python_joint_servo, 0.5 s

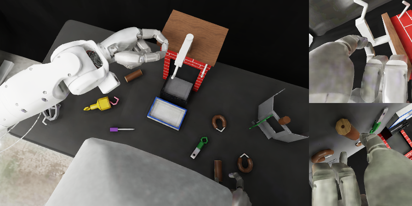R joints -28 -43 68 111 -125 -44 -39, 256 -255 48, 55 31 -77, -51 86 -1, 42, tips -50 -73 198, -47 -121 197, -22 -78 96, -3 -81 91, 17 -87 82. L joints 54 -52 41 107 -42 -2 -13, 481 42 414, 0 -100 -8, 94 2 -34, 0, tips -34 98 185, -35 103 186, -17 82 97, 2 84 90, 22 86 82. Camera 197 -12 875, 30 9 -95, 28 -96 0
right.servo_j([-0.485, -0.752, 1.181, 1.946, -2.183, -0.772, -0.677])
right.gripper.move(0.042)
right.move_thumb(-0.050, -0.073, 0.198)
right.move_index(-0.047, -0.121, 0.197)
right.move_middle(-0.022, -0.078, 0.096)
right.move_ring(-0.003, -0.081, 0.091)
right.move_little(0.017, -0.087, 0.082)
left.servo_j([0.935, -0.915, 0.721, 1.876, -0.728, -0.043, -0.235])
left.gripper.move(0.000)
left.move_thumb(-0.034, 0.098, 0.185)
left.move_index(-0.035, 0.103, 0.186)
left.move_middle(-0.017, 0.082, 0.097)
left.move_ring(0.002, 0.084, 0.090)
left.move_little(0.022, 0.086, 0.082)

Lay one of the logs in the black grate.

right.servo_j([-0.400, -0.600, 1.201, 1.821, -2.213, -0.688, -0.584])
right.gripper.move(0.044)
right.move_thumb(-0.049, -0.073, 0.198)
